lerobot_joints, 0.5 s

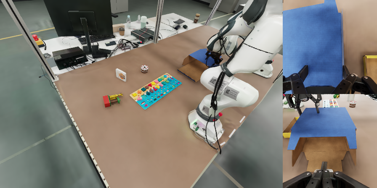R joints 3 4 14 -151 86 130 -149, 368 -255 104, 0 79 -61, 100 1 0, 0. L joints -84 14 21 -135 -3 167 30, 286 -3 120, 20 -27 -94, -98 0 -21, 80. Camera -58 1153 752, 48 -46 -75, -63 -77 8
{"right_j1.pos": 2.8, "right_j2.pos": 3.6, "right_j3.pos": 14.0, "right_j4.pos": -151.3, "right_j5.pos": 85.5, "right_j6.pos": 130.2, "right_j7.pos": -148.9, "right_grip.pos": 0, "left_j1.pos": -84.3, "left_j2.pos": 13.9, "left_j3.pos": 21.1, "left_j4.pos": -134.8, "left_j5.pos": -3.2, "left_j6.pos": 167.4, "left_j7.pos": 30.4, "left_grip.pos": 92}

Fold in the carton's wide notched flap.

{"right_j1.pos": 8.2, "right_j2.pos": -1.6, "right_j3.pos": 18.7, "right_j4.pos": -150.3, "right_j5.pos": 89.3, "right_j6.pos": 134.0, "right_j7.pos": -140.4, "right_grip.pos": 0, "left_j1.pos": -84.9, "left_j2.pos": 14.1, "left_j3.pos": 21.3, "left_j4.pos": -135.4, "left_j5.pos": -2.8, "left_j6.pos": 167.7, "left_j7.pos": 29.6, "left_grip.pos": 91}
